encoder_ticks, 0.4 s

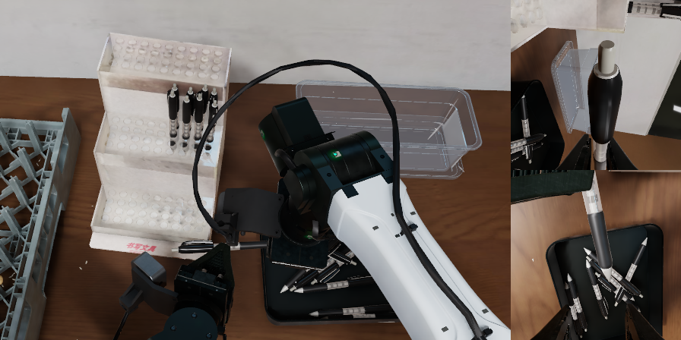R joints 23 97 90 -73 0 -60, 323 -123 200, 16 6 -98, 98 -14 15, 32. L joints -55 99 33 54 -34 -100, 325 -41 165, 92 -34 -18, 18 -1 98, 9. Camera 2 -7 879, 53 -10 -84, -4 -100 9
2308,3152,3071,1223,2051,1365,32,1417,3172,2424,2658,1666,906,9

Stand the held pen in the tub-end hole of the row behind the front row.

2153,2973,2792,1429,2045,1826,34,1578,2999,2471,2416,1899,1437,0
